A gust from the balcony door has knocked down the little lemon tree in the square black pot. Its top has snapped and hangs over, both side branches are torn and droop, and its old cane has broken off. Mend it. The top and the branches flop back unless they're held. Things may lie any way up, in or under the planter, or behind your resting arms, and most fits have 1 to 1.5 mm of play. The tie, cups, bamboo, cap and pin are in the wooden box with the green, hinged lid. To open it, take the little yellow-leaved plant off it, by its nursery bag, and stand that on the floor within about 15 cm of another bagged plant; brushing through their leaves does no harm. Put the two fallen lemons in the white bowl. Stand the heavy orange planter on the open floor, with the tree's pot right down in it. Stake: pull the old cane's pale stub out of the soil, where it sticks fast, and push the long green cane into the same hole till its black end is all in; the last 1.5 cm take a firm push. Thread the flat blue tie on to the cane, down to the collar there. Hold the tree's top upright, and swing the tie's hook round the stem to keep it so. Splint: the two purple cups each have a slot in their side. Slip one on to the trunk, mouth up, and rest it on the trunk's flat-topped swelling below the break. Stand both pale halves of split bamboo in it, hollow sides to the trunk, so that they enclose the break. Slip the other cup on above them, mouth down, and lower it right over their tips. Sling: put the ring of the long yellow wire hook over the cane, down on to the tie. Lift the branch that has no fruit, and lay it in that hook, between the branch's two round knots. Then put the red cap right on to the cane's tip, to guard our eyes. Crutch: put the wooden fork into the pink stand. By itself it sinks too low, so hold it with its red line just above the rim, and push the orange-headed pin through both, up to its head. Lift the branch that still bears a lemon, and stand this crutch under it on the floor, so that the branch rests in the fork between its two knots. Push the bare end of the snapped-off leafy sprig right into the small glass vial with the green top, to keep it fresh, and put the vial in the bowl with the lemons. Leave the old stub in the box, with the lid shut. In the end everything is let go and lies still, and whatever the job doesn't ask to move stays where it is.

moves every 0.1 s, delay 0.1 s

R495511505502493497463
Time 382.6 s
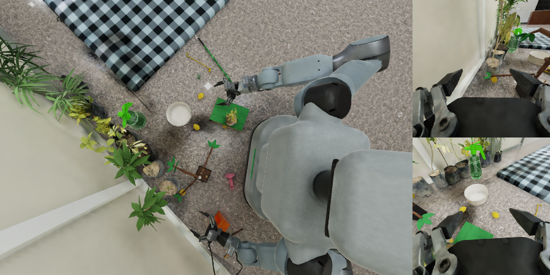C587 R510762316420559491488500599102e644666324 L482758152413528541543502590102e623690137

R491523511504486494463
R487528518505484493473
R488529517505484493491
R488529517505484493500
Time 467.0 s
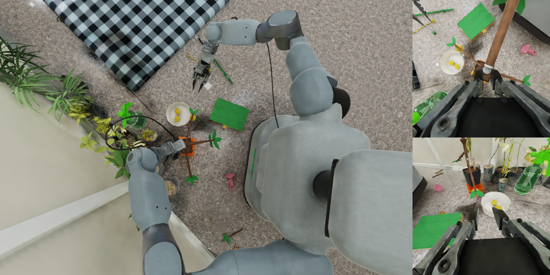C587 R485767324466552422408500540033e577676351 L473741249536591519546500411014e479617170

L496503499500517500490e497520506
L497503502501516500490
L497502503500509500490
Le499506501
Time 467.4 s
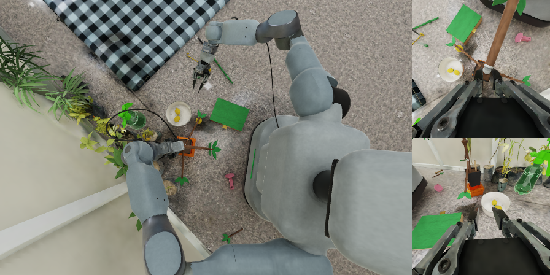C587 R485767324466552422408500540033e577676351 L472742248539591510524500403014e478622174

Le499505496
hold
hold
hold
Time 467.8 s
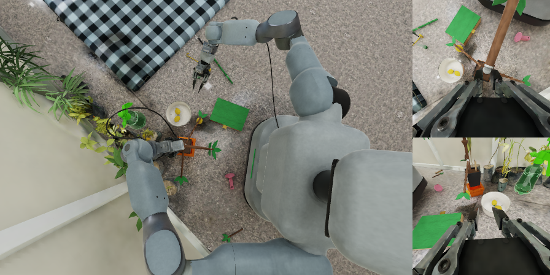C587 R485767324466552422408500540033e577676351 L472742248540591509523500403014e478624174

L499501498
hold
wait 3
L501507499
L501513498499500501490
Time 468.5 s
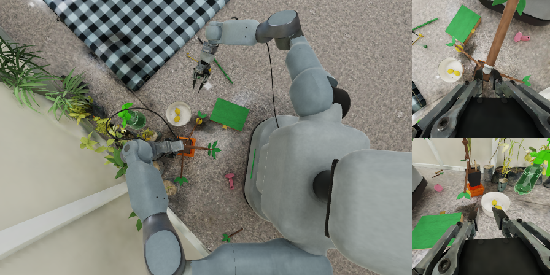C587 R485767324466552422408500540033e577676351 L472742248539591509523500403014e478624174

L501518498
L501519500e498522495
L501521501e499527494
L502519502
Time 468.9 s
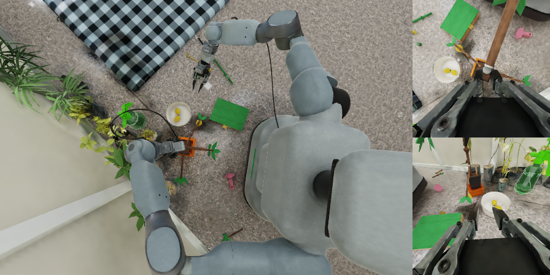C587 R485767324466552422408500540033e577676351 L472749247538592508523499403014e478630174

L501511501
L500510502
L500511502e500516496
L501512501e501519495
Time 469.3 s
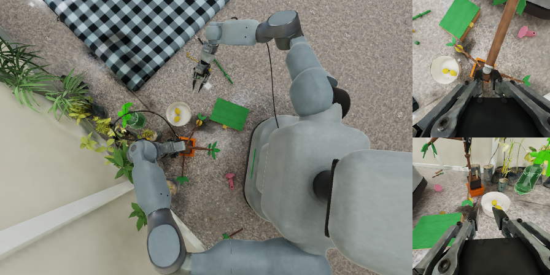C587 R485767324466552422408500540033e577676351 L472755247538592508523499403014e478635174

L501507502
L500506501
L499506501
L500505501e501511495
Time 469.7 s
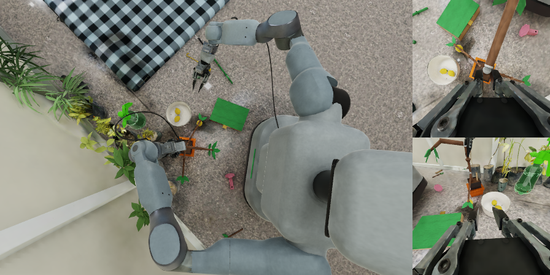C587 R485767324466552422408500540033e577676351 L472758247539592509523499403014e478641173

L501505501e501513495
L501506501
L500505501
L500503501
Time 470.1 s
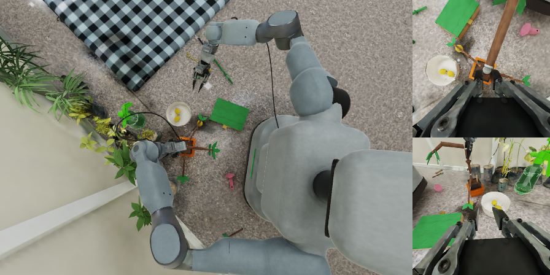C587 R485767324466552422408500540033e577676351 L472760247539592509523499403014e478644172

L500503501
L500503501
L500503501
L500503501
L500503501
L500503501
L500503501
L500503501
L500503501
L500503501
L500503501
L500503501
R496502486499499501493 L500503501
R492505472498498501493 L500503501
R491507462497498500495 L500503501
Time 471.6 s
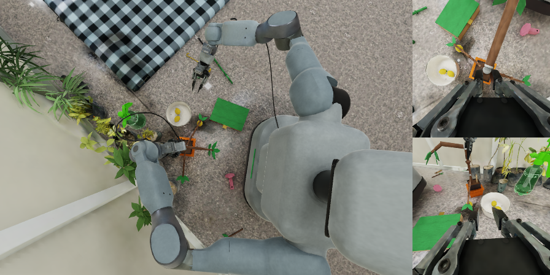C587 R484768321466551421408499539029e577676351 L472760247539592509523499403014e478644172

R494505475 L500503501
R494503477498499501500 L500503501
R492505472498498501500 L501503501
R491507463497497501500 L500503501
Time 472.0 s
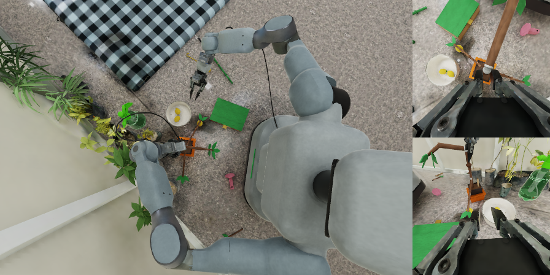C587 R481770310467548419407500538027e575680349 L472760247539592509523499403014e478644172

R493504476 L500503501
R493503477498499500500 L500503501
R491505472498499500500 L500503501
R490505463497498501500 L500503501
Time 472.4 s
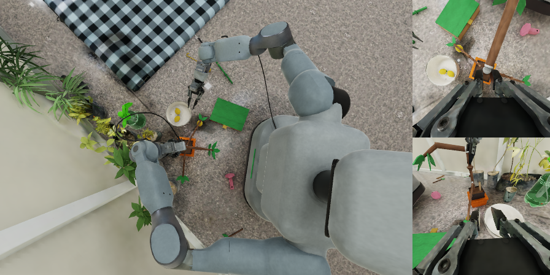C587 R477772298468545417407500536027e572684346 L472760247539592509523499403014e478644172

R494503477 L501503501
R493503478498499501500e496513489 L500503501
R490505472498499501500e494516486 L500503501
R489505464497498501500 L500503501
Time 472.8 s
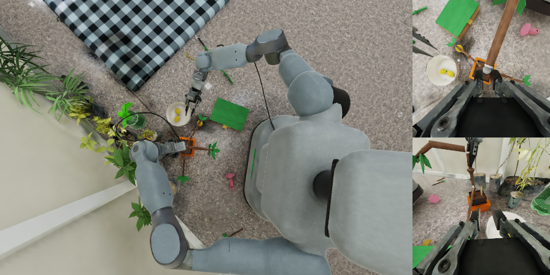C587 R474773287469542415406500534027e570689342 L472760247539592509523499403014e478644172

R493503479 L500503501
R492503480498499500500 L500503501
R491506473498499500500 L501503501
R490506466498499501500 L501503501
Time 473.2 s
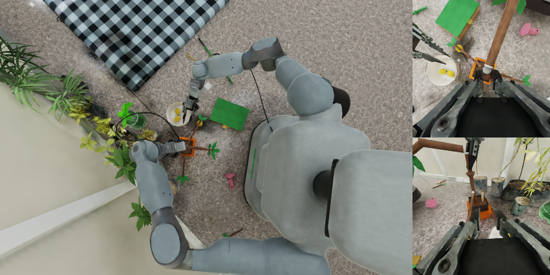C587 R470775276471539413405500532027e566693337 L472760247539592509523499403014e478644172

R493504478499499501500 L500503501
R495504483499499500500 L500503501
R494504484499499500500e494510487 L501503501
R495504483e495510487 L500503501
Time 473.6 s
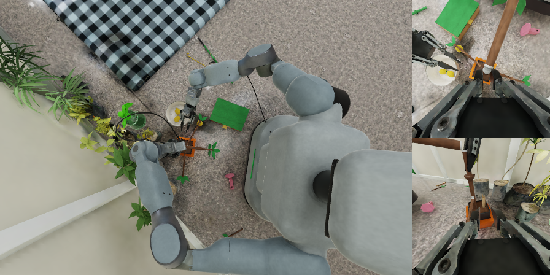C587 R468777266472537412405500530027e563697332 L472760247539592509523499403014e478644172

R494502488498500500500 L500503501
R496502492 L500503501
R496501493 L501503501
R497501494 L501503501
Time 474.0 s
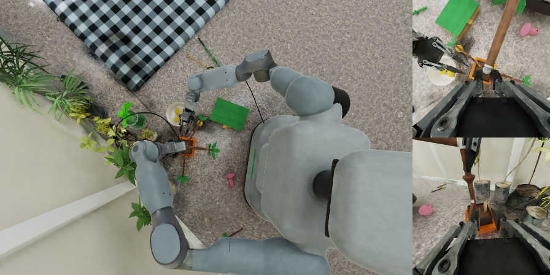C587 R466777260473535411404500529027e561700328 L472760247539592509523499403014e478644172

R498502493500500500500 L500503501
R498502493499499500500 L500503501
R498502493 L500503501
R498501496 L500503501
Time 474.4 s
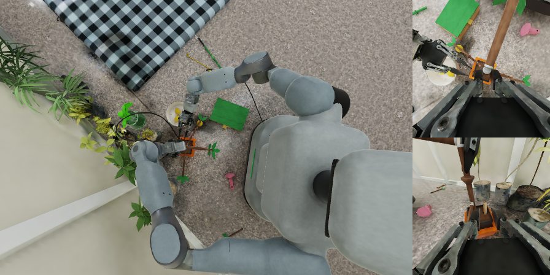C587 R465778258473535410404500529027e560701327 L472760247539592509523499403014e478644172

L501503501
L501503501
L500503501
L500503501
L501503501
L501503501
L500503501
L500503501
L501503501
L501503501
L500503501
L500503501
L501503501
R498504491 L501503501
R495508484499500501500 L500503501
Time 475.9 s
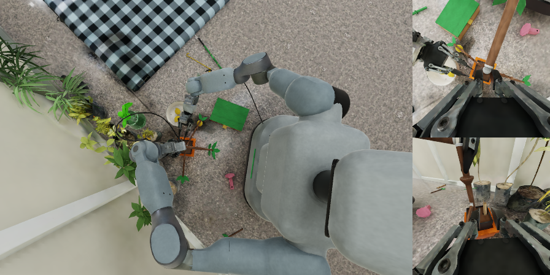C587 R464778256473535410404500529027e559701325 L472760247539592509523499403014e478644172

R496507482 L500503501
R496506488499500500500 L501503501
R496505491 L501503501
R498503494 L500503501
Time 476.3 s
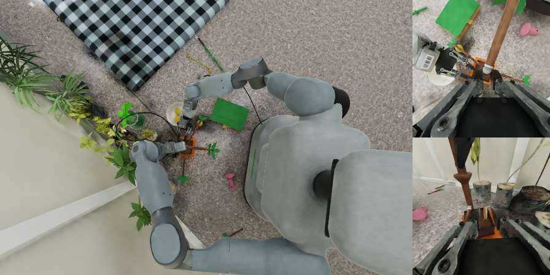C587 R463781250473533410404500529027e556703321 L472760247539592509523499403014e478644172

R499502495 L500503501
R498502495 L501503501
R498501493 L501503501
R498502494 L500503501
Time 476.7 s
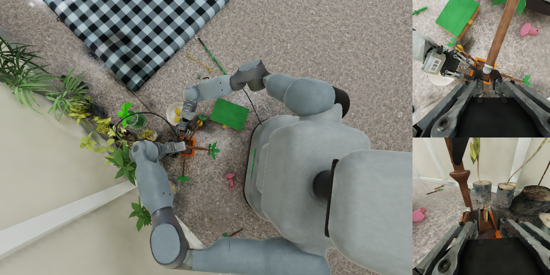C587 R462782248473533410404500529027e555704319 L472760247539592509523499403014e478644172

R498502494e500505492 L500503501
R499502495e501505492 L501503501
R499499498498501500474 L501503501
R500500501499501500474 L500503501
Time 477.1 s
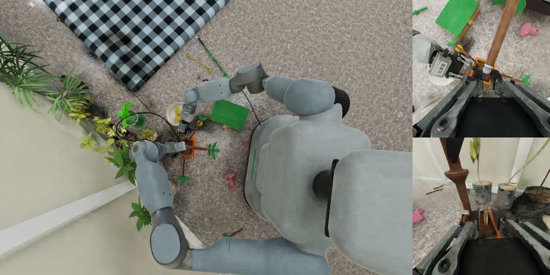C587 R461783245473533410404500529022e555705317 L472760247539592509523499403014e478644172

R500500501500500500484 L500503501
R500500500500500500491 L501503501
R500500500500500500491 L501503501
R500500500500500500491 L500503501
L500503501
L501503501
L501503501
L500503501
L500503501
L501503501
R501500500 L501503501
R501500500 L500503501
R500500501 L500503501
R500500501 L501503501
L501503501
L500503501
L500503501
R500497500 L501503501
R500494500 L501503501
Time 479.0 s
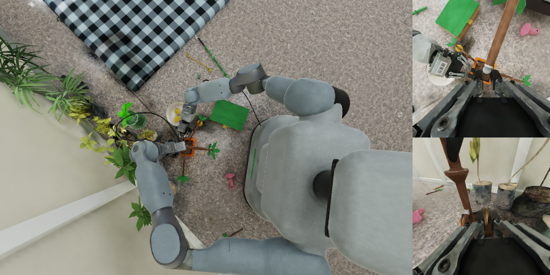C587 R461783245473533410404500529010e555705317 L472760247539592509523499403014e478644172

R500491499 L500503501
R500488498 L500503500
R499485497 L499503499
R498483496 L499503498
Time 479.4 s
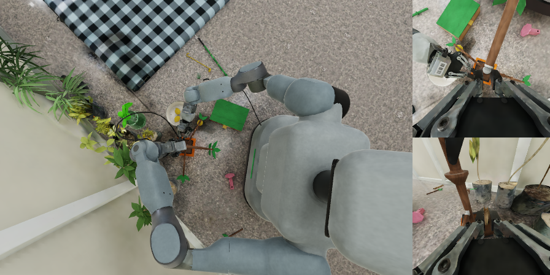C587 R462782246473535410404502530010e557705319 L473760248539592509523500403014e478644172

R497475495498499502491 L499503498
R497467495498499503491 L498503497
R497463494498499503491 L498504497
R499469496 L499502498
